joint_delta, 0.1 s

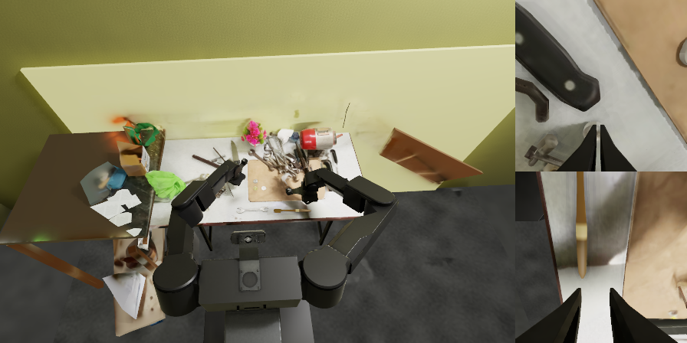R joints -72 45 94 -79 -57 50 60, 445 -263 78, 0 0 -100, 100 -1 0, 25. L joints 62 -7 -73 39 61 -6 -68, 597 75 19, 11 -7 -99, -60 -80 -1, 3. Camera -195 -30 1263, 57 0 -82, -4 -100 -2

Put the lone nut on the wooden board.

R500500500500500500500501 L500474505548503517505533
